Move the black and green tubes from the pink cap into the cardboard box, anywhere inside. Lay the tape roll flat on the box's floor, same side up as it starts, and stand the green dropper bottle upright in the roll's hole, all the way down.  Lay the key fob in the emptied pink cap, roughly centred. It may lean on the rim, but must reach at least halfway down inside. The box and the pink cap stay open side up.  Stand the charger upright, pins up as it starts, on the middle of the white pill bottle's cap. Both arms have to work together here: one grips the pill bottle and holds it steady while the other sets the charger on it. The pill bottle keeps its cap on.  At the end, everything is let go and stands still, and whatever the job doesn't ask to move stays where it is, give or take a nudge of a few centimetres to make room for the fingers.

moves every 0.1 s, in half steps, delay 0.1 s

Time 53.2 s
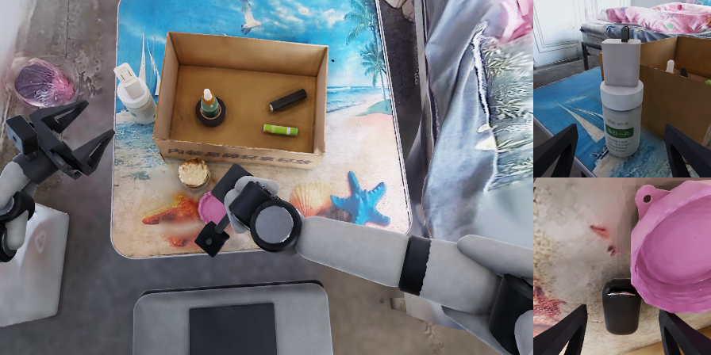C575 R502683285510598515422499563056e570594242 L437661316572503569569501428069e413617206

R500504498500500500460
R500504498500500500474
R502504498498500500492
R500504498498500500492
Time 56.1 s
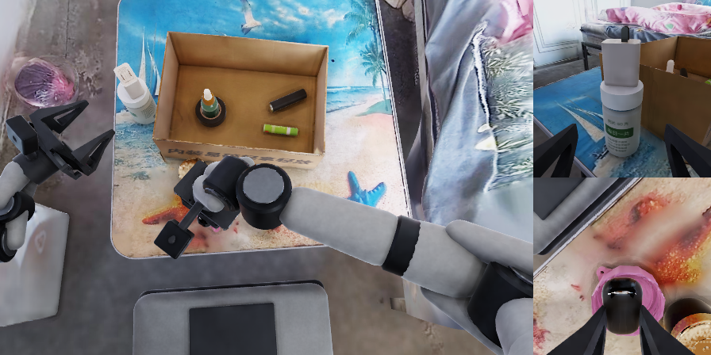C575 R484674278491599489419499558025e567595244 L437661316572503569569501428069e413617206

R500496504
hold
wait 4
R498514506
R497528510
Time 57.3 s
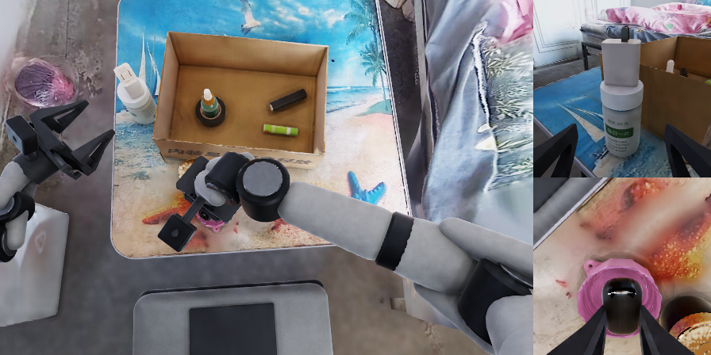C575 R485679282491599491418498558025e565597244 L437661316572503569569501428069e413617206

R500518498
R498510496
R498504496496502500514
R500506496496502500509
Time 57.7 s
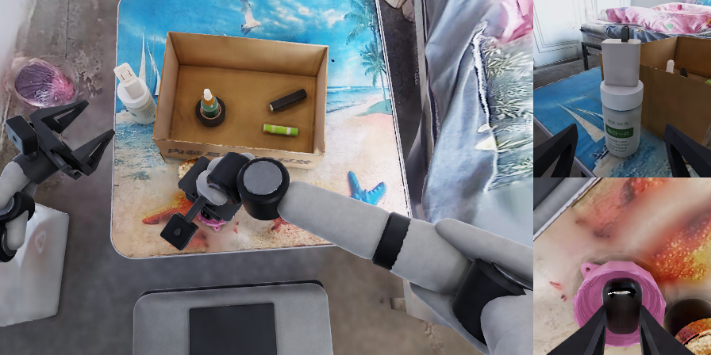C575 R485680282491599491418498558027e564598244 L437661316572503569569501428069e413617206

R502506496498502500506
R503506492
R500504494
hold
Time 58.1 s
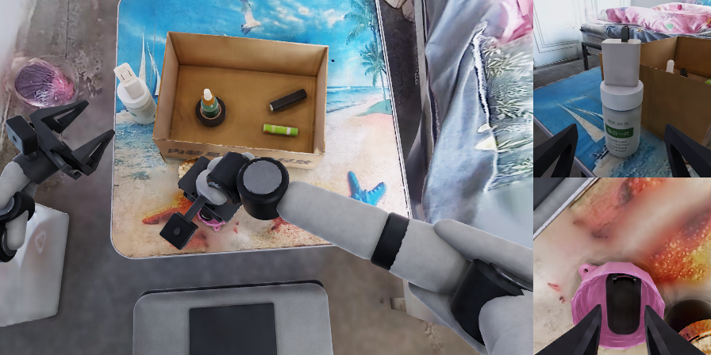C575 R485681282491599490419498558033e564598244 L437661316572503569569501428069e413617206

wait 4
R500484500
R500468500
R506444500
R516428505
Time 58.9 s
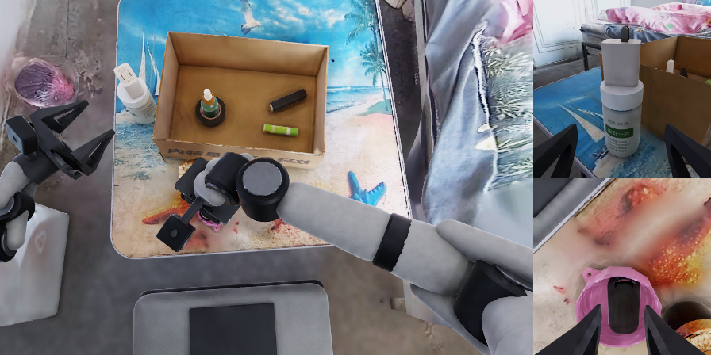C575 R484676281490599489419498558033e567595244 L437661316572503569569501428069e413617206

R546422501
R570424497
R590440498
R588452498
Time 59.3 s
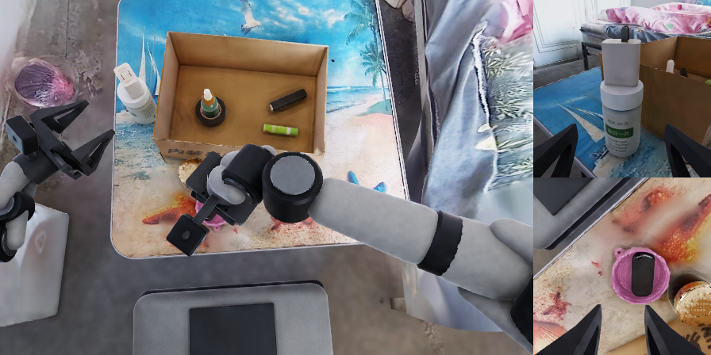C575 R495662279490599489419498559033e576586242 L437661316572503569569501428069e413617206

R567466495
R548472499
R524482504
R506488504
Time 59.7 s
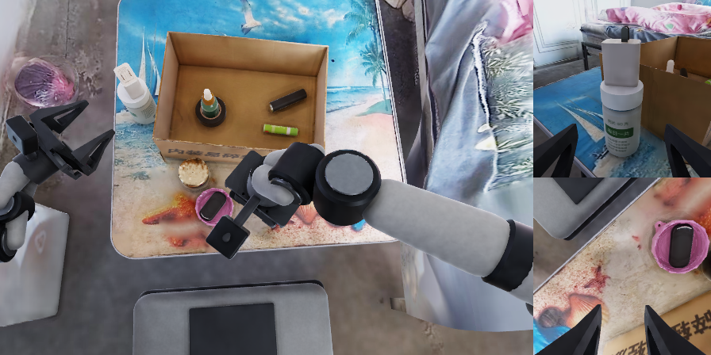C575 R506657277491599489419500559033e584579238 L437661316572503569569501428069e413617206

R500494506
R496492506
R496494506
R498494506
R500494504
R500496502
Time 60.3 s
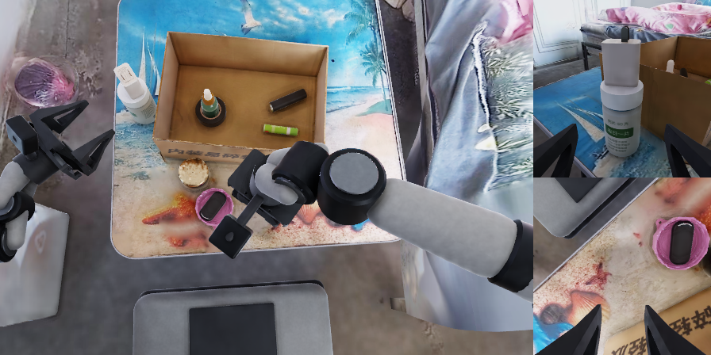C575 R506657278491599489419499559033e584578237 L437661316572503569569501428069e413617206

hold
hold
hold
hold
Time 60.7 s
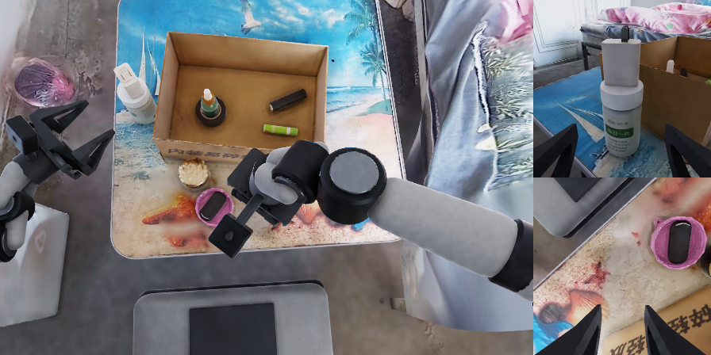C575 R505656278491599489419499559033e584578237 L437661316572503569569501428069e413617206

hold
hold
hold
hold
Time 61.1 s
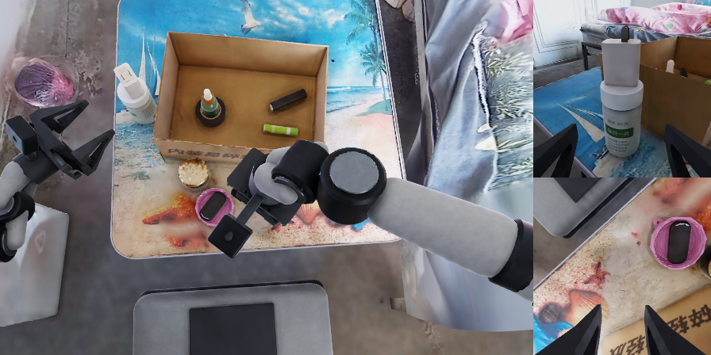C575 R505656278491599489419499559033e584578237 L437661316572503569569501428069e413617206

hold
hold
hold
hold
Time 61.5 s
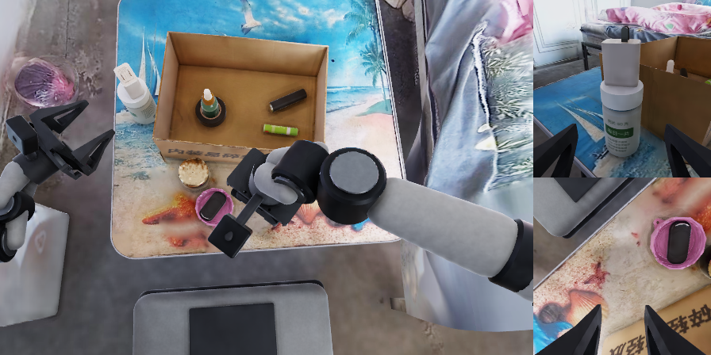C575 R505656278491599489419499559033e584578237 L437661316572503569569501428069e413617206

done
